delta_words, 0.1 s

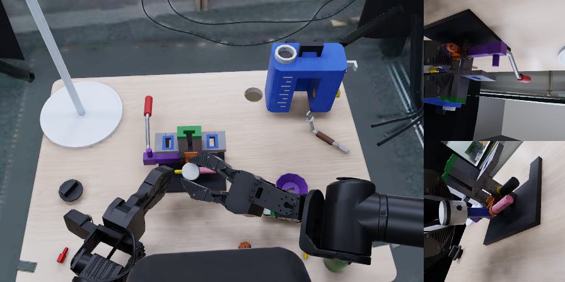R -42 786 422, -76 37 54, -35 46 -82, 38. L -98 804 426, 46 25 85, 2 -96 27, 9. Camera 906, 0 84 54, 100 0 0

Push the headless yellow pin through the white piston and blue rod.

R right 0 close 38 L up 1 tipaway 0 close 9
